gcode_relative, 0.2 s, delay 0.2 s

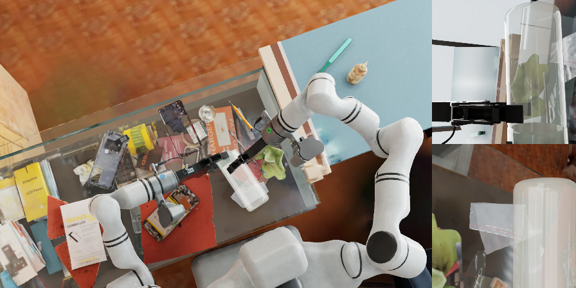R 307 -22 69, -16 60 -78, -19 76 63, 61. L 337 22 59, 9 -92 -38, -10 37 -92, 62. Camera 157 100 1252, 19 -7 -98, -35 -94 0

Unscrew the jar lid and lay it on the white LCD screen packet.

T1 G91 G1 X-0.4 Y0.5 Z0.1 A-2.7 B-0.8 C0.2 S38.3
T2 G91 G1 X-0.1 Y-0.3 Z3.0 A2.7 B0.5 C-0.2 S38.7
